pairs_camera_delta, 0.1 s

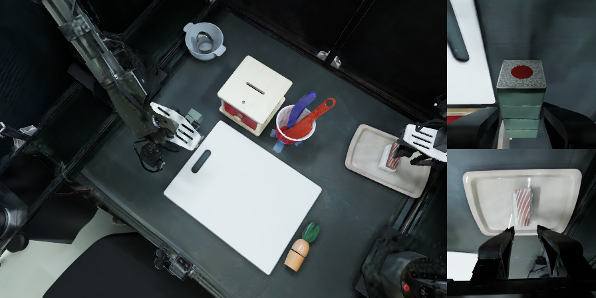R 473 25 630, 1 26 97, 90 41 -12, 37. L -94 -71 675, 23 -10 97, -82 -56 13, 35. Camera 703, -2 -24 -97

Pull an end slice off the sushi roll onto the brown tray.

R: position x=-23 y=+1 z=-6 rotation rx=+1.4 ry=-0.2 rz=+2.2 grip=+1 | L: position x=+17 y=+20 z=-12 rotation rx=-1.1 ry=+0.9 rz=+3.5 grip=-35
